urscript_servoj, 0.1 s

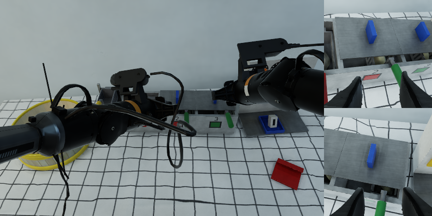R joints 25 96 -70 -28 26 38, 439 -141 175, 71 9 -70, 13 -99 0, 33. L joints -31 97 -60 -4 -1 -19, 411 38 166, 70 -45 -55, -32 -89 33, 32. Camera 5 20 564, 71 3 -70, -1 -100 -5
servoj([0.4339, 1.6832, -1.2243, -0.4852, 0.4596, 0.6693]) # right
rq_move(171) # right
servoj([-0.5447, 1.6890, -1.0512, -0.0683, -0.0138, -0.3231]) # left
rq_move(174) # left

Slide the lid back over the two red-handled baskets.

servoj([0.4296, 1.6749, -1.2144, -0.4934, 0.4572, 0.6702]) # right
rq_move(172) # right
servoj([-0.6055, 1.8196, -1.3023, 0.5558, 0.2976, -0.9331]) # left
rq_move(172) # left
